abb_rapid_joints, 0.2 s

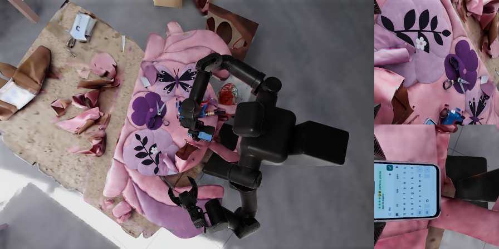R joints 88 -161 -77 -106 -9 -6 80, 259 41 152, -28 -2 -96, -2 100 -2, 77. L joints 27 37 65 -152 17 69 -83, 296 354 309, 56 -51 -65, -69 -73 -3, 103. Camera 275 256 1536, 6 -17 -98, -95 -31 0
T_ROB_R: MoveAbsJ [87.9,-161.3,-77.1,-105.7,-8.6,-6.3,80.0], vmax, fine, tool0;
T_ROB_R: g_MoveTo 76.9;
T_ROB_L: MoveAbsJ [27.3,37.1,64.9,-152.1,17.3,69.3,-82.8], vmax, fine, tool0;
T_ROB_L: g_MoveTo 103.0;

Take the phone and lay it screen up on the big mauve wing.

T_ROB_R: MoveAbsJ [83.9,-159.7,-82.2,-108.0,-15.8,3.1,81.6], vmax, fine, tool0;
T_ROB_R: g_MoveTo 35.4;
T_ROB_L: MoveAbsJ [25.5,41.1,60.8,-151.4,18.5,69.0,-82.3], vmax, fine, tool0;
